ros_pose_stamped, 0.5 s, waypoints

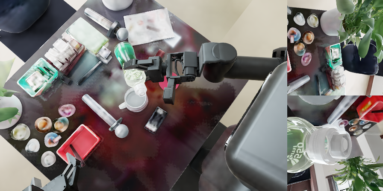R 376 -44 169, 75 59 -29, 40 -6 92, 68. L 361 325 247, 79 -23 -57, -26 -96 3, 107. Camera 202 97 870, 12 -15 -98, -79 -62 0
right_pose: {position: {x: 0.3764, y: -0.0436, z: 0.1694}, orientation: {x: 0.455, y: 0.661, z: 0.570, w: 0.178}}
right_gripper: {position: 0.0680}
left_pose: {position: {x: 0.3607, y: 0.3251, z: 0.2468}, orientation: {x: 0.880, y: -0.112, z: 0.456, w: 0.074}}
left_gripper: {position: 0.1066}

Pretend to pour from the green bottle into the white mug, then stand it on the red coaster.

right_pose: {position: {x: 0.3340, y: -0.0791, z: 0.2030}, orientation: {x: 0.563, y: 0.608, z: 0.559, w: 0.039}}
right_gripper: {position: 0.0268}
